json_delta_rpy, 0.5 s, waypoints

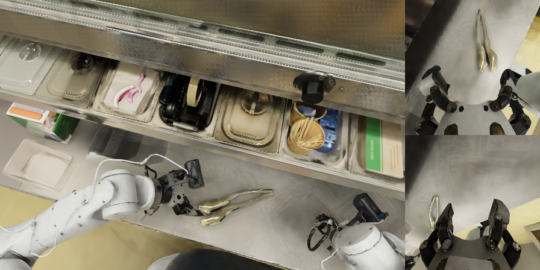R 338 -286 87, 31 -3 -95, -62 -77 -18, 83. L 343 87 99, 36 -65 -68, -88 -48 0, 120. Camera 182 27 864, 41 11 -91, 26 -97 0

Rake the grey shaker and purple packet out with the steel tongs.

{"right": {"position": {"x": 0.8, "y": -26.6, "z": 4.2}, "rotation": {"roll": -0.8, "pitch": -0.5, "yaw": -0.8}, "grip": 0.70}, "left": {"position": {"x": -0.8, "y": -29.7, "z": -13.4}, "rotation": {"roll": -0.5, "pitch": -0.4, "yaw": -0.4}}}
